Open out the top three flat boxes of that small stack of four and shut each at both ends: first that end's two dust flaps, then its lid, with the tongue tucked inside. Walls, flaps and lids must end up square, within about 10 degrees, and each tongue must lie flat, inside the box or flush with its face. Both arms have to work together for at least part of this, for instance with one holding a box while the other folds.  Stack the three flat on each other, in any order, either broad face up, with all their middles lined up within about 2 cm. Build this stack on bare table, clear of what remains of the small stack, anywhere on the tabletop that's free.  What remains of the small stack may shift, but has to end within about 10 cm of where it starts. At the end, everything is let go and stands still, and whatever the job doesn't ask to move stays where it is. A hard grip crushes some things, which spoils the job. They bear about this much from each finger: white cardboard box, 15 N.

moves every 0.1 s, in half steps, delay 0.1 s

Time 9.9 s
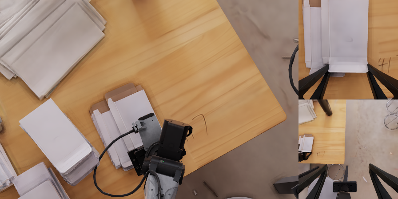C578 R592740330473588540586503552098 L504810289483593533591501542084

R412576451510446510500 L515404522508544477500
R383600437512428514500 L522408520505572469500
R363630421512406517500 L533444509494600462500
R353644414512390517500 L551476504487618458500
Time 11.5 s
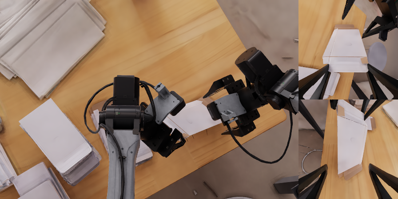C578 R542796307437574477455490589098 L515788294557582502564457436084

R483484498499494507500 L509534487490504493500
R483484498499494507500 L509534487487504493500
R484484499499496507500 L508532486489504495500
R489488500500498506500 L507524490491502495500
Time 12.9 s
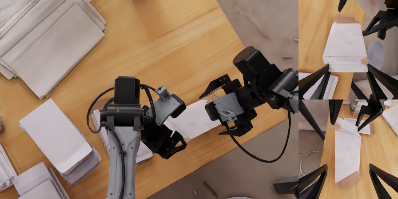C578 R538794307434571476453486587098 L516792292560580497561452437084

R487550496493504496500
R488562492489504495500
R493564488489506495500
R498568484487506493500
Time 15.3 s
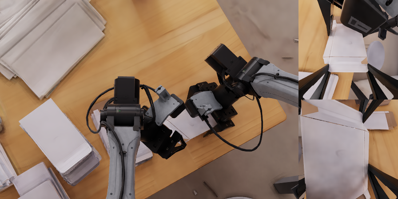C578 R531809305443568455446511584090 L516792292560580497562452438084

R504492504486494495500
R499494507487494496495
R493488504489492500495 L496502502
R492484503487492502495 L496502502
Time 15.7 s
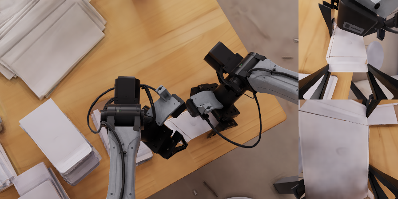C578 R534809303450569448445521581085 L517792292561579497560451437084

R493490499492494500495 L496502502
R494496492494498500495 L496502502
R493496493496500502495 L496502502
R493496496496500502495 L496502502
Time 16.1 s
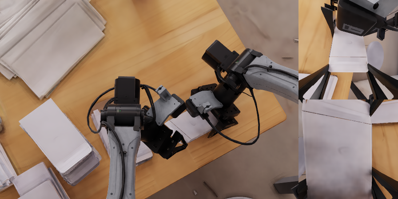C578 R534809303453569445443524579081 L517792292561579497560451437084

R497496497494500500495 L496500502
R497496497496500502495 L496500502
R496496499496500502509 L496500502
R496496499 L496500502
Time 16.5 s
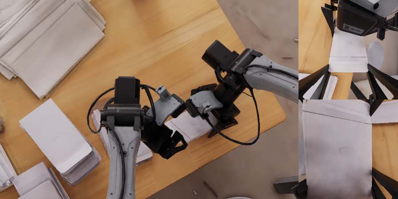C578 R534809303453569445443524579081 L517792292561579497560451437084

R496496499 L496500502
R496496499 L496500502
R496496499 L496500502
R496496499 L497500503
R496496499 L497500503
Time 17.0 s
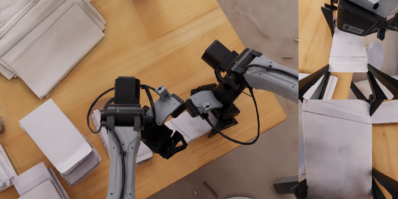C578 R534809303453569445443524579081 L517792292561579497561451438084

R496496499
R496496499
R496496499
R496496499
R497496497497502500517
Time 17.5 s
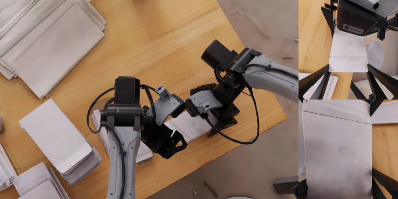C578 R534809303453568444443524578081 L516792292560580497561451438084

R499496499497502500517
R499496501500502500509
R497496503 L503498500
R499498504 L504498498
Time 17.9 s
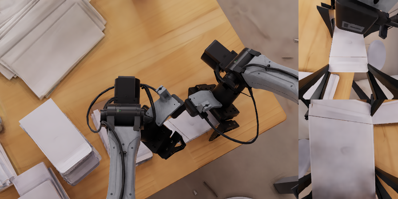C578 R533809302452567443444527578098 L516792292559581497561453436084

R500498503 L504498498
R521494525514500505500 L506496497513504504500
R540490545524504509500 L506494497527512512500
R553494552532506513500 L504500490540518521500
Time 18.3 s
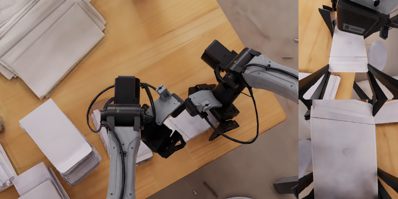C578 R535809304451567445445525580098 L516794294558581501560457433084

R558498549536506517500 L500498486549522529500
R551502534530504520500 L494498486551524531500
R547506522525504523500 L490506485548522531500
R540518510513502521500 L488510483536518529500
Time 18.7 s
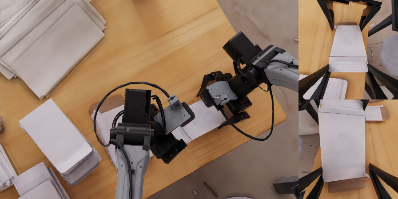C578 R541809312441569458448508585098 L517795295550585517557483419084

R534526499502500518500 L488510481526514525500
R495510485490494529500 L490510488513508515500
R461494474482488540500 L490510490503502508500
R455500452467490544500 L494506489
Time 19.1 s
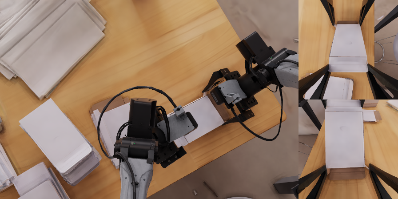C578 R543811314432561460449500586098 L515797294542587525553499415084

R458504436458496542500 L498504487
R467502433457496534500 L504502487
R477502434456496524500 L505502486
R492498462469500512500 L505502486
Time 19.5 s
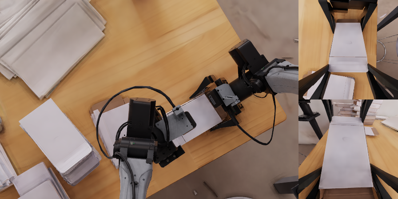C578 R534812309421539453447495585098 L514798295540588526554500416084

R502498480480502501500 L505502486
R508500488487502496495 L505500489
R508502491493500499495 L504496493
R508502491496500499495 L506492497
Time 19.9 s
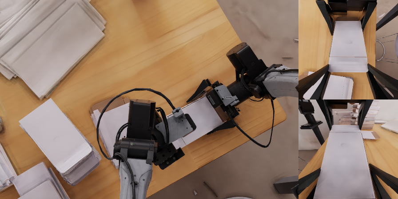C578 R533811307419532450448500585094 L514799293541588525553499415084

R505502491 L506494497
R507504493 L506494497
R507506493 L504498496
R507506493 L504498496
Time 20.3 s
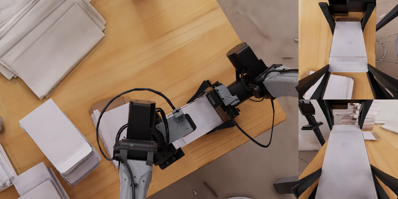C578 R533811307419531450447501585092 L514798293541588525553500415084

R504504496
R501502499499500499495
R501502499501500499495
R501502501501500499495
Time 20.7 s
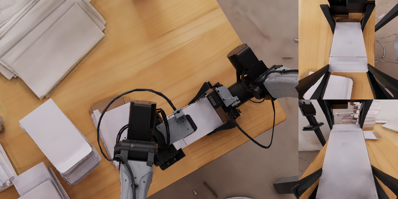C578 R533811306419531449447502585089 L515798293541588525553500415084

R501504501501502499495
R500502503501502499495
R500502503501500499495
R500502503501500499508
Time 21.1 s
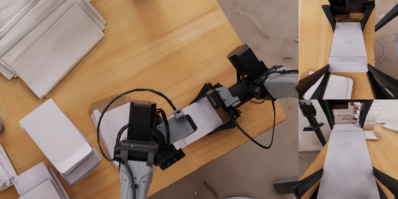C578 R534811306419530449447503585086 L515798293541588525553500415084

R499502504
R497502503 L500500500500500500514
R499502504 L500500500500500500514
L499502501500500500508
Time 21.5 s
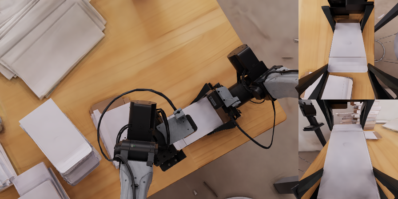C578 R534811306419531449447502585086 L516798293543587525552499414097

L496502502
L493504502
L493504502
L493502502
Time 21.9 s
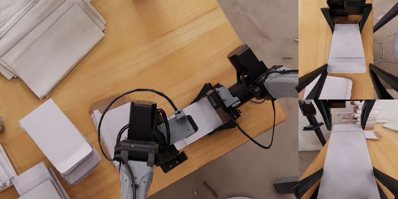C578 R534811306420531449447502585086 L516798293543587525551499414097

L493502502
L494502503
L494502503
L496502502
L496502502
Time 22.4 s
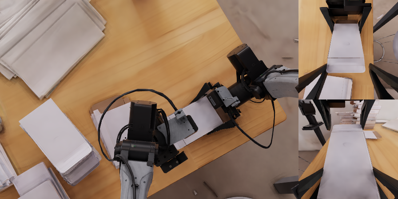C578 R533811306420532450447502585086 L516798293542587525552499414097

hold
hold
hold
L493492502507500493500
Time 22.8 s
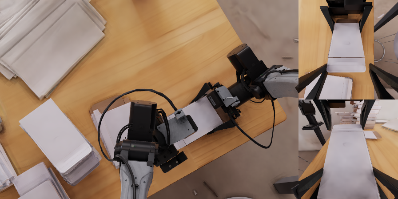C578 R533811306420532450447502585086 L515798293542587525552500414097

L487482502512500487500
L487480502514502483500
L490478505514502483500
L503492503508504488500
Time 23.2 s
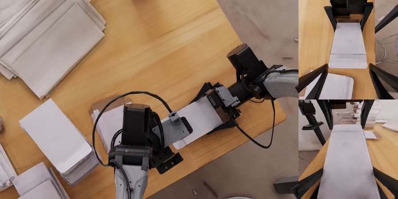C578 R533811306420532450447502585086 L513797293544585529553502415097

L514504500500504494500
L513504501
L509502503
L509502503498502496495
L509502503500502497495
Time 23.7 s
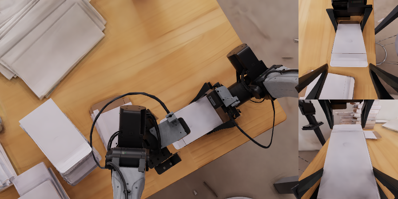C578 R533811306420532450447502585086 L512797293546583530553502415096

L509502503500502497495
L509502503498502496495
L509502503500502497495
L507500504500502497495
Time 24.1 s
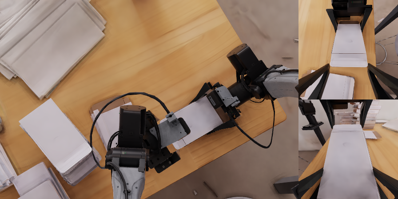C578 R533811306420532450447502585086 L513797293546583530553501415088

L506502503
L504502504
L503502506
L502502504
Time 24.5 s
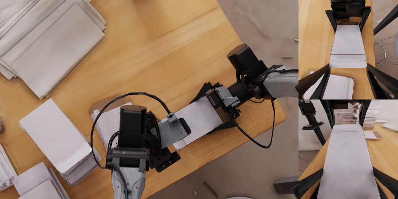C578 R533811306420531450447502585086 L513797293547583529552501415085

L500500506
L500496506501500499495
L500496506501500499495
L500498503501500499495
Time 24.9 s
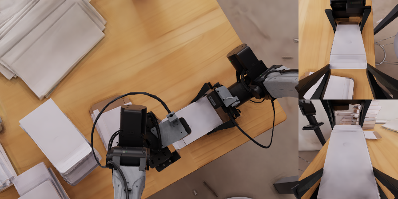C578 R533811306420531449447502585086 L513798293548583529552500415082

L500498503501500499495
L500496503501500499495
L500498503501500499507
hold
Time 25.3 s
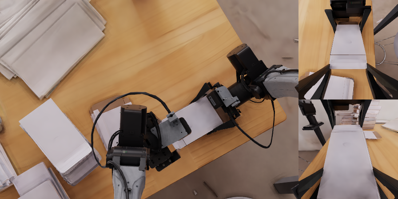C578 R533811306420531449447502585086 L513798293548583529552500415082

hold
hold
hold
L504472507504500501500
L510448512506498503500
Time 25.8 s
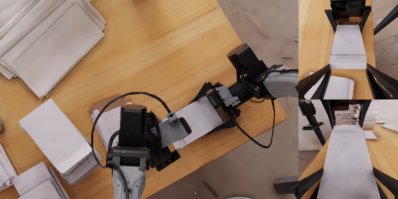C578 R533811306419531450447502585086 L514798293548583529552500415082

L506456508511496485500
L497474500516496471500
L493490490527498451500
R500502494 L488490483535498439500
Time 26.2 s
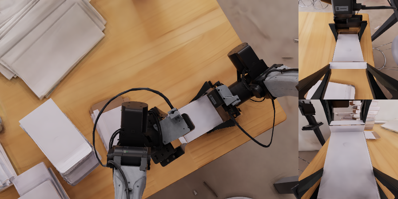C578 R533811307419531450448501585086 L518794296561570537551500414082

R500500494 L488504478534498431500
R501500493 L489516473530498427500
R503502491 L489520473522500436500
R504506490494502495500 L489526473510500446500
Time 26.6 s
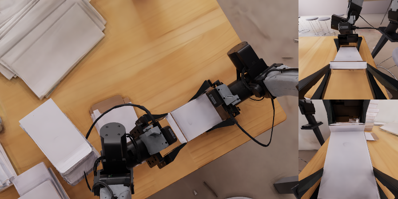C578 R533811308419531451448498585087 L518794297580533550551505414082

R504504490494502495500 L492520476497500462500
R503502491494502495500 L495514482491500472500
L498502490494498486500
L501494496497496494500
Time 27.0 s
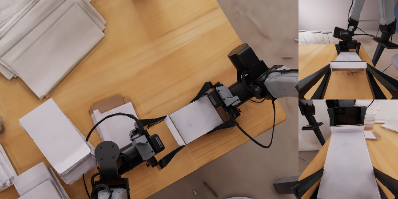C578 R534811306419531450448503585087 L517796296586511550550501414082

L501494496
L498496496
L497498497499494501500
L496498496499494501500
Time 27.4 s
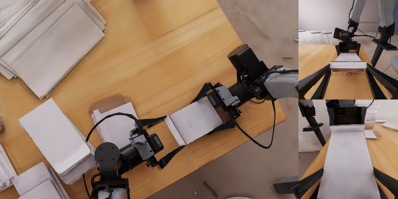C578 R534811306419531450448504586086 L517795296586510550550500413082

L494498497499494501500
L494498497499494501500
L497498497499494501500
L497496497499494501500
R499498504 L497496500
R500498506 L496496502
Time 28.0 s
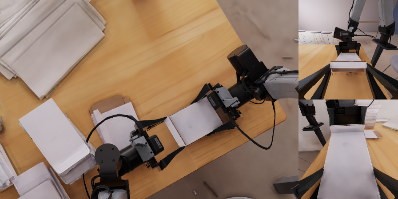C578 R533811305420531449448504585087 L517796295586510550551500414082

R502500507 L497496503
R502500507 L497496503
R500500506 L499496504
R500500506 L499498504
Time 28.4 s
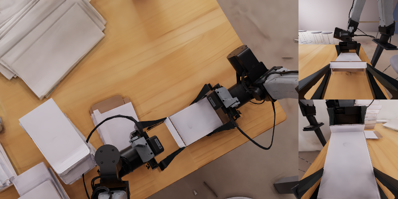C578 R533811305420531449448503585087 L517795295585511551551501414082

R499500504 L499498504
L497500503
L497500503500498500517
L499500504500498500517
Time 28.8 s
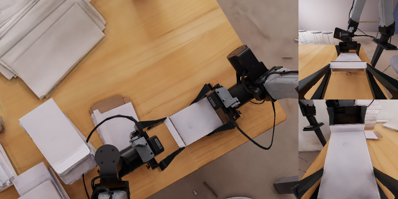C578 R533811305420531449448503585087 L517795295585511551552500414085

L500500500500500500509
L504504496
L504504493
L503504494
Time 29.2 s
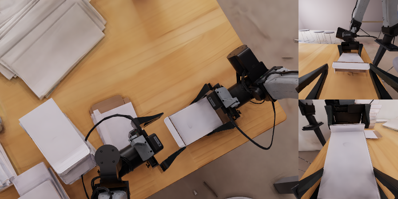C578 R533811306420532450448503585087 L517795296583511554554500416097

L490500485501506501500
L477496475503506503500
L474502473500506506500
L472504477502504510500
L477502495505502515500
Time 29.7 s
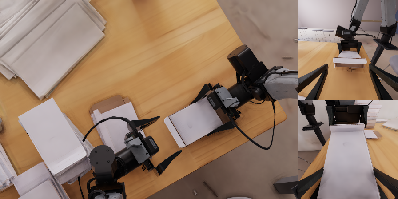C578 R533811306420532450448503585087 L513796293584515553554497416097

L478498512511498521500
L496500510511502521500
L513502507511506521500
L512506508509504514500
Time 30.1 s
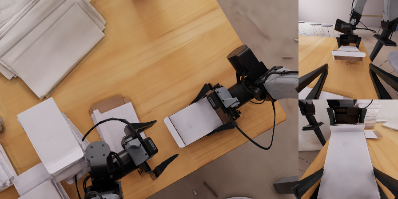C578 R533811306420532450448503585087 L512799291583524551553496415097

L507508512507502507500
L503504514507500504500
L503504514
L503506511
